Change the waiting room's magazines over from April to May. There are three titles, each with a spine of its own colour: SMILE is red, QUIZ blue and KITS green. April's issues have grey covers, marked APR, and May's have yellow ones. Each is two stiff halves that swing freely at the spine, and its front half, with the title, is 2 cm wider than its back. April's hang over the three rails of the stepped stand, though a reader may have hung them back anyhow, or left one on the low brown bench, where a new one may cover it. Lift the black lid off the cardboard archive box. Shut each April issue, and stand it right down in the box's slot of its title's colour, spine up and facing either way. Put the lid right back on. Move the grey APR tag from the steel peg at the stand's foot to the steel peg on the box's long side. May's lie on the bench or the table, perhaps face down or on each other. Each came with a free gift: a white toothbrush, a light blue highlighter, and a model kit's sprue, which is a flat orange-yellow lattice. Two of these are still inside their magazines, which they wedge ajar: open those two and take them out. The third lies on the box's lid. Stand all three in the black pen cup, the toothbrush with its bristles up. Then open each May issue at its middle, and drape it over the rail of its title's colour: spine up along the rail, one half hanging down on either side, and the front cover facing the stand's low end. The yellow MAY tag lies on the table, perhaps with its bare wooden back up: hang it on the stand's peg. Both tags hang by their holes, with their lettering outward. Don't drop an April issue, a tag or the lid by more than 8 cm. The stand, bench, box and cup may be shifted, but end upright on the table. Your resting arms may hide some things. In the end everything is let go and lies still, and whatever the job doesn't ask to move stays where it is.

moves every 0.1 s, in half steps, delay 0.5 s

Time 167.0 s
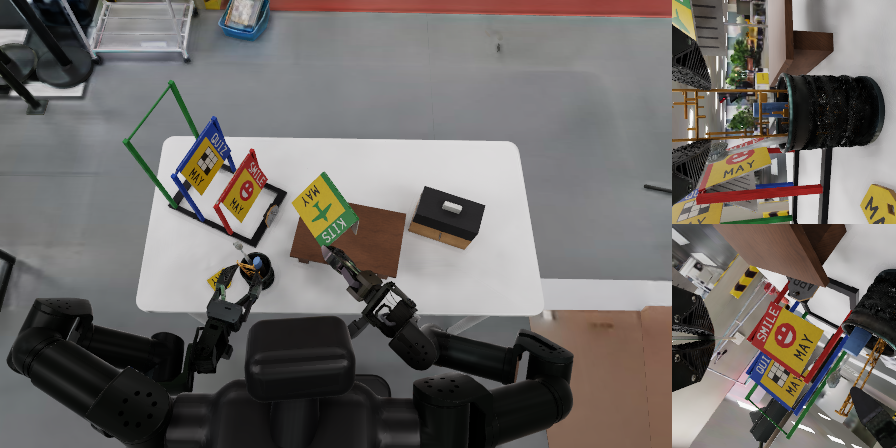C568 R503774344431513571452418468003e614731260 L454784333524528593403500525047e375715273

L500512500
L500512500
L500514500
L500514500
L500508500500500500516
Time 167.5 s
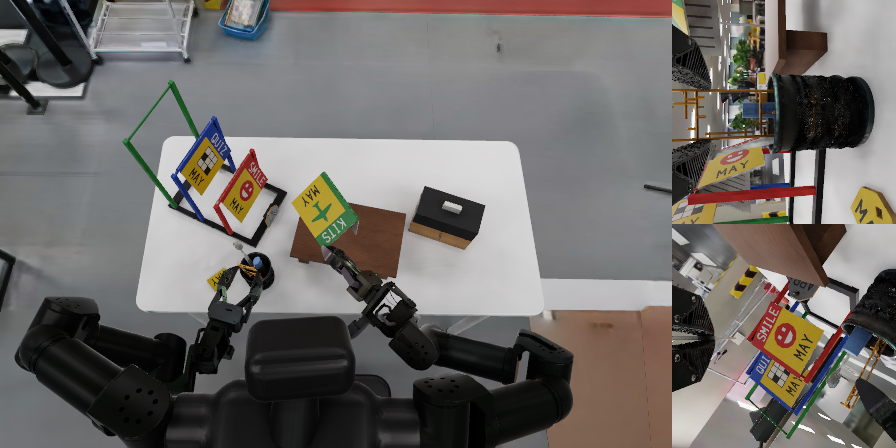C568 R503774344431513571452418468003e614731260 L454788333524527593403501525047e377718274

L500502500500500500516
L500500500500500500513
L500500500500500500505
hold
hold
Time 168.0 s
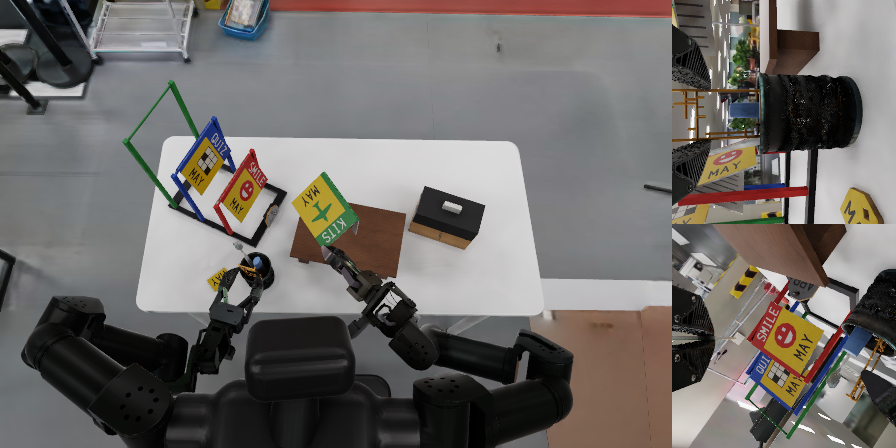C568 R503774344431513571452418468003e614731260 L454791333524527593403501525048e378720275

hold
hold
hold
hold
hold
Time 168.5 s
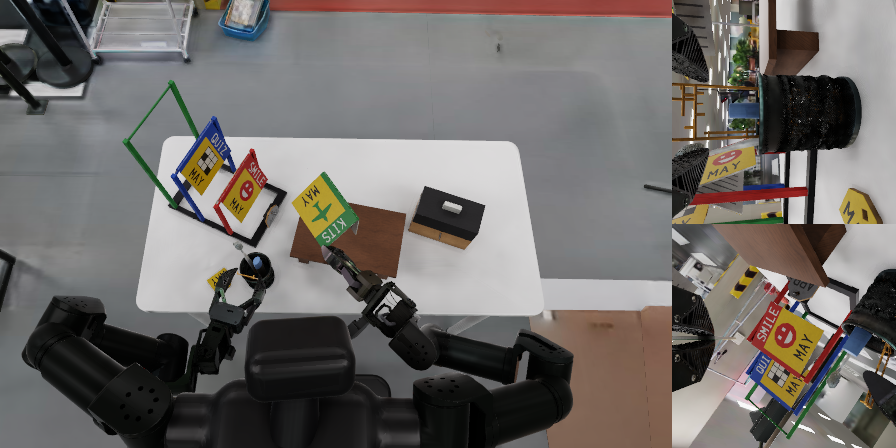C568 R503774344431513571452418468003e614731260 L454791333524527593403501525062e378720274

hold
L494490474
L485480447
L477480424496504500500
L475478416492506500500
R478488503508482500497 L464472436488516499488
R478488503508482500497 L473468458486520493488e446422340
R477480517510478501497 L463466480488512493490e468434300
R478486507508482502497 L472460474489516491500
R469472516514474503497 L458448491489522489487
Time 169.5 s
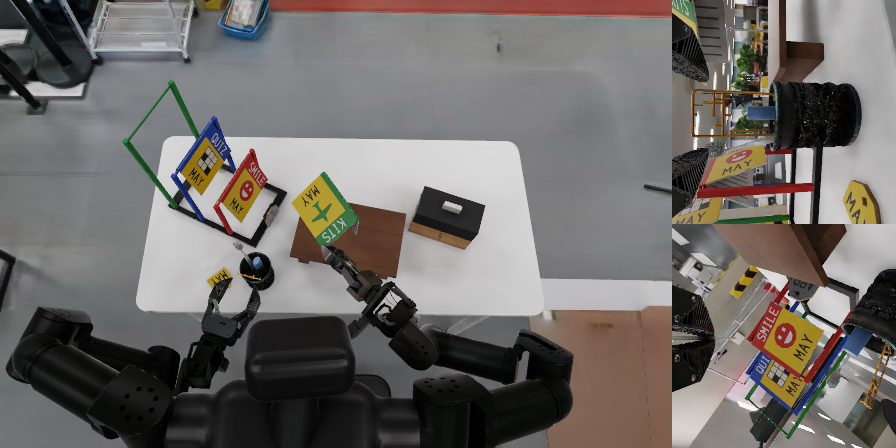C568 R503774344431513571452418468003e614731260 L452786322526526593404501527062e373716265

R472482506510478501497 L460454501490518493488
R469472520514472501497 L455444509488526493491
R473482508510476503497 L472460502490522493500
R469472522514474503497 L458446523490526493487
R449470509518456503497 L454436527477542485488
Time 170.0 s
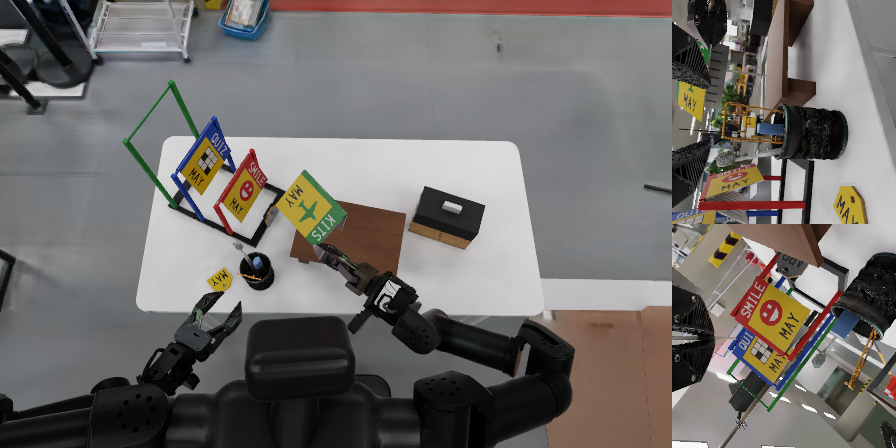C568 R496771342418507557461420454003e614729264 L447778311548534581412513546048e366699225

R439458518522450503497 L434416556483546489489
R442458524524452501497 L434418568483546489494e470504592
R440458522524450503497 L440420588483544487500e468526628
R439460520522450503497 L442430601483540487500
R443466520520454501497 L454440601487532489500
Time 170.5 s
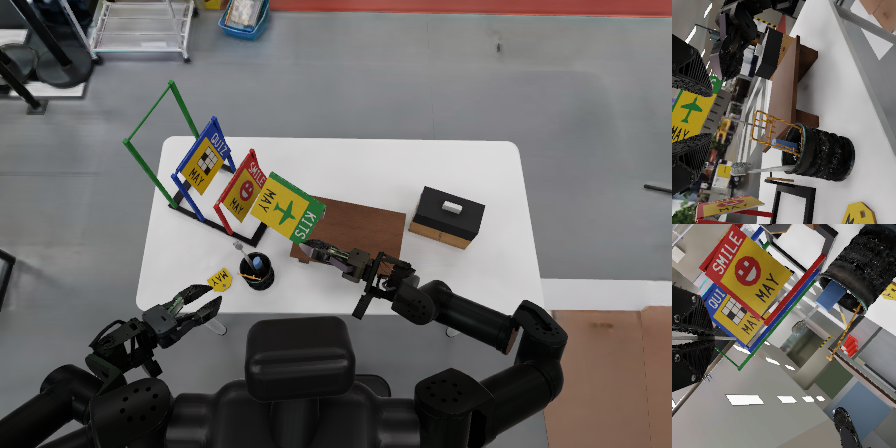C568 R486766342405501532478425438003e609729273 L439766312571538560429531563033e370688212

R447468519518458501497 L460448598491524491500
R469482516510478501497 L480468559496512494500
R487494513 L492486528
R502502506 L496498502
hold
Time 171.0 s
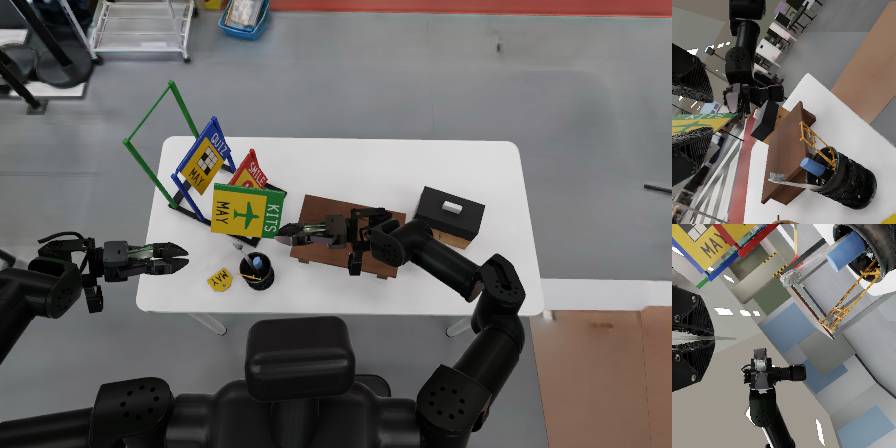C568 R471757343401495484516439422003e590727295 L425748328592534518465553577024e364692236

hold
hold
L518502501
L536508502
L544510499
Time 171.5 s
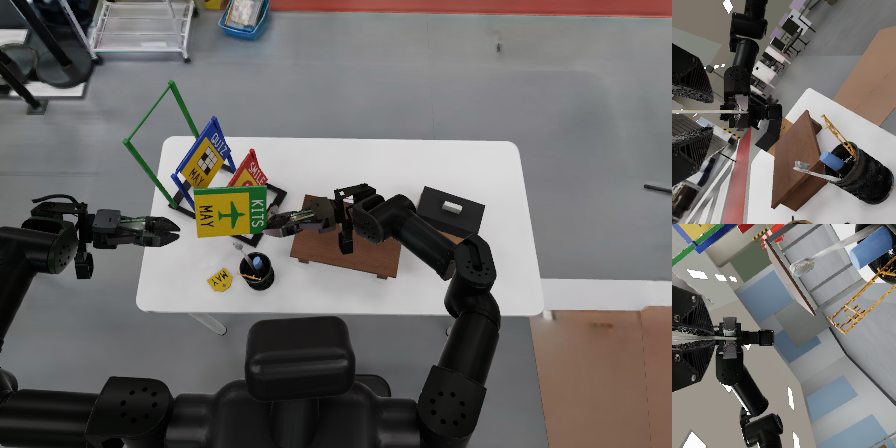C568 R466754345405496470527444422003e578724303 L421743338594532510473556578024e365697252

L542512497
L534514496
L530516496
L528516498
L528516498
L518512495
L508508495
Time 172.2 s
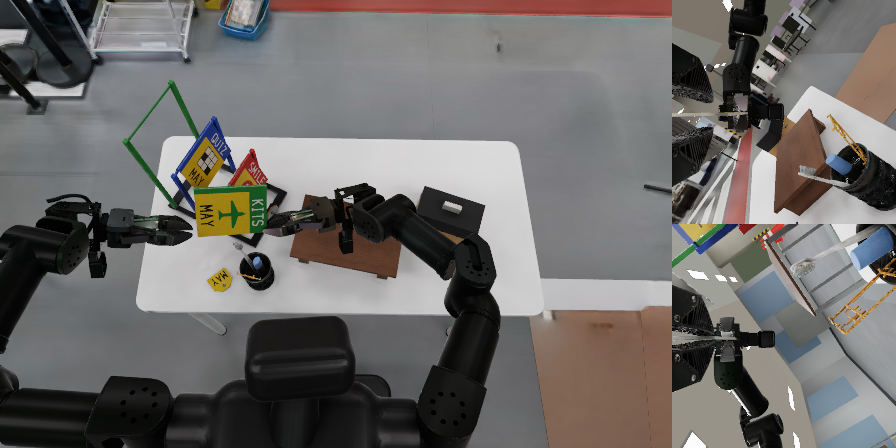C568 R466754346405496470527444422003e578724303 L429744340594532511473555579024e365698252

L502506496498500500476
L500506496498500500476
L500506496498500500485
L502506496
L502506496
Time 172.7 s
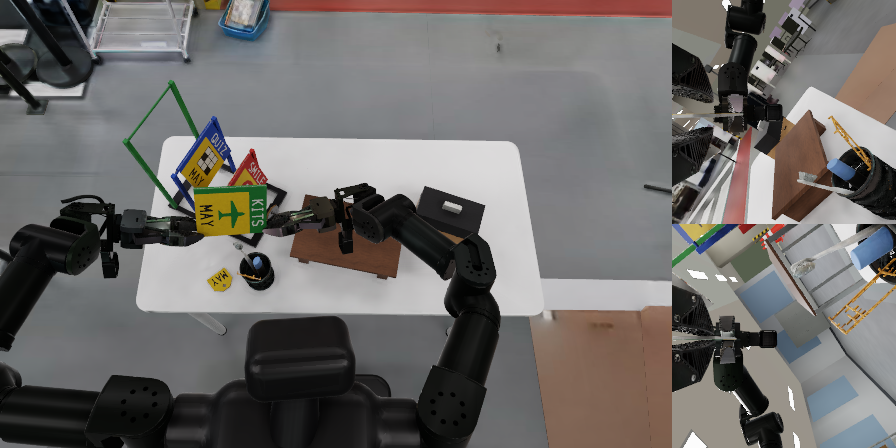C568 R466754346405496470527444422003e578724303 L434745340594532510473555579024e366699254

L502506496
L502506496
L502506496
L500504496
L500504496
L500504496
L500504496
L500502496
L500502496
L502502498
hold
L502502498
L502502498
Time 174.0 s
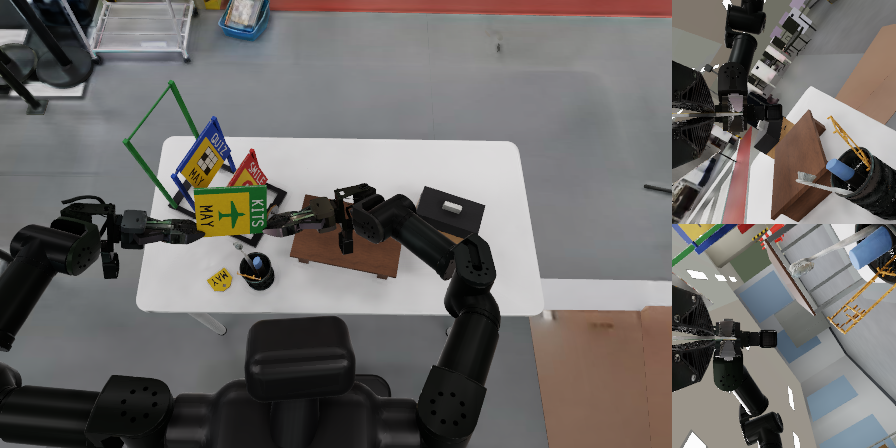C568 R466754345405496470527444422003e577724303 L434746340594532510473556579003e366699253

L502502498
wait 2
R500500500500500500521
R500500500500500500521
R502502500500500500517
R502504498500500500507 L496498502
R500504498 L496498502
R500504498 L496498502
R500504498
R502504498
R522504505
R543506511
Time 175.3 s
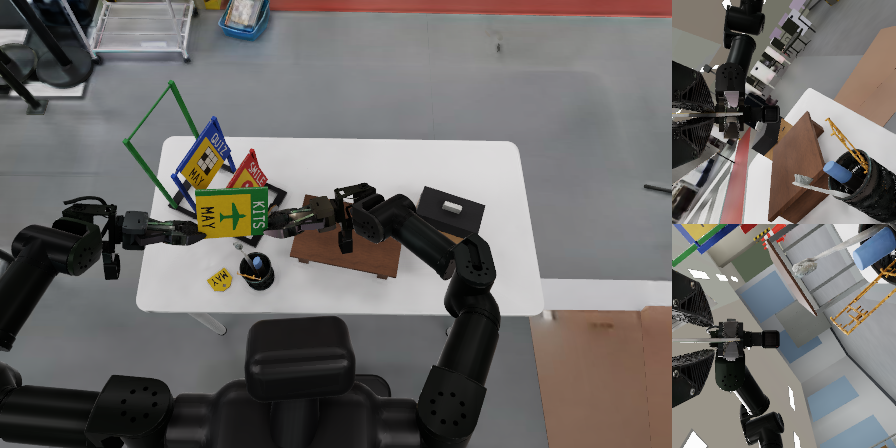C568 R466753346405496470527444422023e578724303 L435746339594532509473556578003e366699254

R557508520
R557508520
R533506512
R512508505
R500504496
R500504496
R500504496
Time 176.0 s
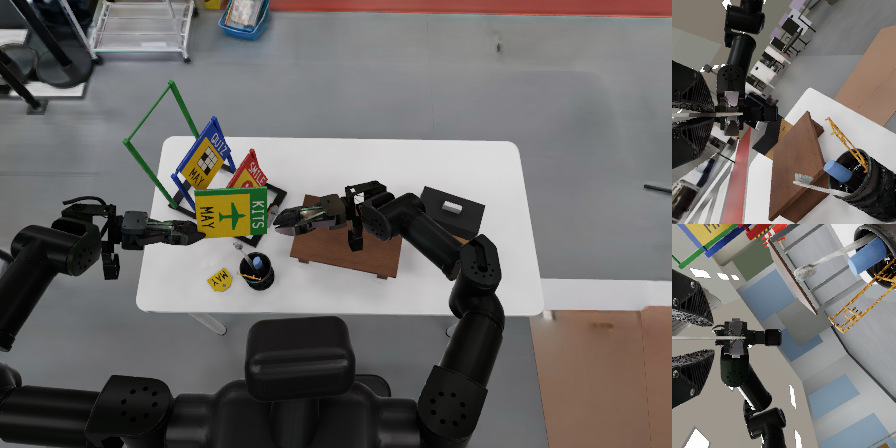C568 R474753348405495470528444422023e580724303 L435746339594532510473556578003e366699253

R502506498
R502506498
R500504498
hold
hold
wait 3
